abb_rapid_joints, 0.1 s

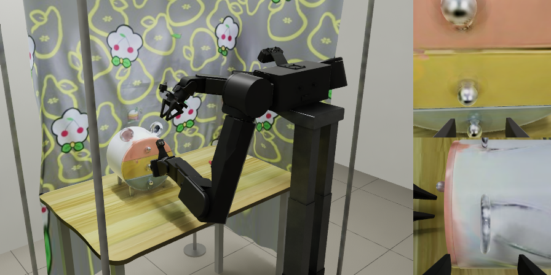R joints -71 3 66 -49 -64 42 52, 563 116 306, 9 67 -73, 99 -13 0, 47. L joints 1 -20 -12 96 20 5 -25, 475 230 140, 92 -14 -37, -15 -99 0, 34. Camera -940 1160 878, 72 -61 -34, -65 -76 0
T_ROB_R: MoveAbsJ [-71.2,3.5,65.9,-49.1,-64.2,42.0,52.0], vmax, fine, tool0;
T_ROB_R: g_MoveTo 47.0;
T_ROB_L: MoveAbsJ [1.5,-20.2,-12.2,96.1,20.0,4.8,-24.5], vmax, fine, tool0;
T_ROB_L: g_MoveTo 34.0;

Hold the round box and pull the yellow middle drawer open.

T_ROB_R: g_MoveTo 49.9;
T_ROB_L: MoveAbsJ [1.1,-21.1,-11.5,96.4,20.3,4.9,-24.4], vmax, fine, tool0;
T_ROB_L: g_MoveTo 33.8;
